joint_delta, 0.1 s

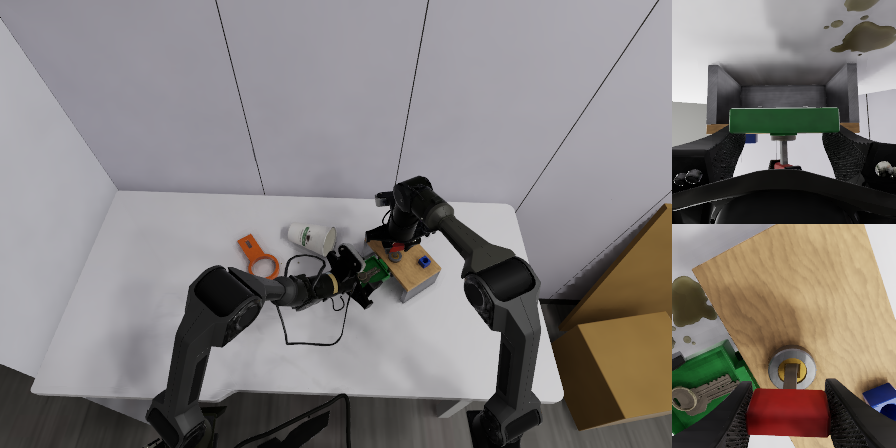R joints 23 116 -97 -3 72 15, 391 -138 133, 3 0 -100, 14 -99 0, 40. L joints -42 121 -56 26 -33 -12, 347 -72 83, 47 -73 -50, 84 54 1, 70. Camera -116 30 977, 56 -2 -83, -2 -100 1

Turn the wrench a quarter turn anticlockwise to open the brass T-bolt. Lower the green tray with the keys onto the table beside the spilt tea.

R499506489493506267460 L500500500500500500459
